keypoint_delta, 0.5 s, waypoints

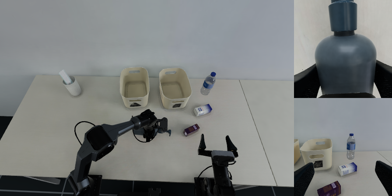R 307 727 264, 8 3 100, 100 -2 -8, 105. L 5 898 375, -2 99 13, -8 13 -99, 71. Camera 952, -1 83 56, 100 1 0

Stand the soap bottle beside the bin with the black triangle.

R500500500500500500500500500 L341420520552485619491474521
